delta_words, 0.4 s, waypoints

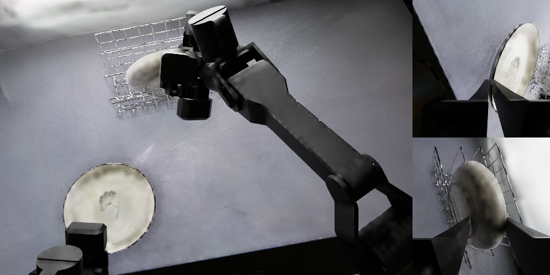R -48 601 383, -49 66 57, 12 -60 79, 43. L -195 700 36, 3 82 57, 4 -57 82, 3. Camera 757, 0 94 35, 100 0 0

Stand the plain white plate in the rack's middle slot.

R right 0 tipaway 0 close 43 L right 1 up 10 away 2 tipaway 1 close 3
